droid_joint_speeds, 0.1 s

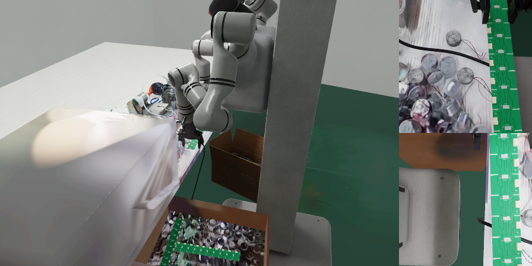R joints 52 117 -140 -104 -134 -102 178, 167 -42 62, 0 0 -100, 100 6 0, 30. L joints 0 -108 117 124 141 96 -136, 159 121 60, 2 -31 -95, -100 -6 0, 58. Camera -219 1145 721, 28 -83 -49, -95 -32 0

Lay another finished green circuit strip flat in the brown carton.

[0.17, -0.12, -0.09, -0.01, 0.17, 0.13, 0.11, 1.00, 0.00, 0.00, 0.00, 0.00, 0.00, 0.00, 0.00, 0.10]
